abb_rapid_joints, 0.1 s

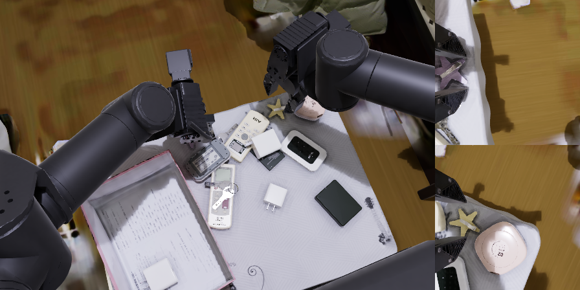R joints -51 -35 73 -79 -154 -20 -73, 473 -191 49, 0 0 -100, -92 -40 0, 49. L joints -61 13 -89 -61 121 36 54, 479 23 18, 21 -2 -98, -12 -99 0, 46. Camera 159 55 905, 29 -9 -95, -29 -96 0
T_ROB_R: MoveAbsJ [-51.5,-34.8,73.0,-78.9,-153.8,-19.7,-72.6], vmax, fine, tool0;
T_ROB_R: g_MoveTo 48.7;
T_ROB_L: MoveAbsJ [-61.5,13.5,-89.5,-60.8,121.4,35.5,53.7], vmax, fine, tool0;
T_ROB_L: g_MoveTo 46.2;

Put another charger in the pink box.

T_ROB_R: g_MoveTo 48.5;
T_ROB_L: MoveAbsJ [-61.7,14.0,-89.1,-61.8,122.0,35.7,54.5], vmax, fine, tool0;
T_ROB_L: g_MoveTo 48.9;
